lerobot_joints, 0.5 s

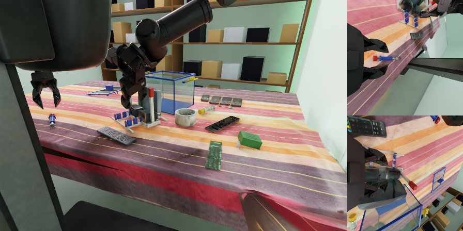R joints 94 -148 -46 -133 -85 19 -63, 295 -26 74, 54 32 -78, 80 -48 36, 55. L joints 76 119 12 -83 15 -56 -34, 165 311 71, -47 -55 -69, -76 65 0, 40. Camera -361 -415 321, 88 28 -38, 31 -95 0
{"right_j1.pos": 93.8, "right_j2.pos": -148.2, "right_j3.pos": -46.5, "right_j4.pos": -132.5, "right_j5.pos": -84.5, "right_j6.pos": 19.2, "right_j7.pos": -62.5, "right_grip.pos": 60, "left_j1.pos": 75.9, "left_j2.pos": 118.8, "left_j3.pos": 11.8, "left_j4.pos": -82.7, "left_j5.pos": 15.3, "left_j6.pos": -56.2, "left_j7.pos": -33.9, "left_grip.pos": 43}

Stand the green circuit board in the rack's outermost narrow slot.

{"right_j1.pos": 92.0, "right_j2.pos": -145.9, "right_j3.pos": -45.9, "right_j4.pos": -137.3, "right_j5.pos": -85.1, "right_j6.pos": 19.9, "right_j7.pos": -64.8, "right_grip.pos": 67, "left_j1.pos": 75.9, "left_j2.pos": 118.8, "left_j3.pos": 11.8, "left_j4.pos": -82.7, "left_j5.pos": 15.3, "left_j6.pos": -56.2, "left_j7.pos": -33.9, "left_grip.pos": 43}
